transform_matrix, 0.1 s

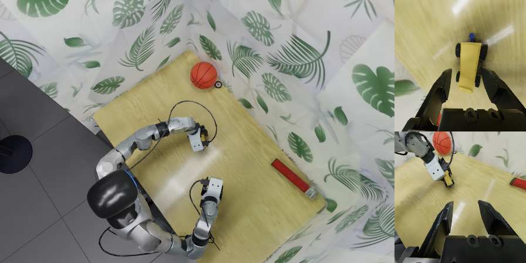R 311 -120 176, 59 53 -61, 62 -78 -7, 44. L 409 81 38, 24 -22 -94, -85 42 -32, 50. Camera 163 -205 1370, 18 23 -96, 79 -62 0
right matrix: 0.507 0.625 0.594 0.311 0.338 -0.778 0.530 -0.120 0.793 -0.067 -0.605 0.176; gripper: 0.044
left matrix: -0.470 -0.850 0.239 0.409 -0.878 0.423 -0.224 0.081 0.089 -0.315 -0.945 0.038; gripper: 0.050

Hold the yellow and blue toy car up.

right matrix: 0.506 0.625 0.594 0.311 0.338 -0.778 0.530 -0.120 0.793 -0.067 -0.605 0.176; gripper: 0.043
left matrix: -0.472 -0.848 0.242 0.410 -0.879 0.430 -0.207 0.083 0.071 -0.311 -0.948 0.029
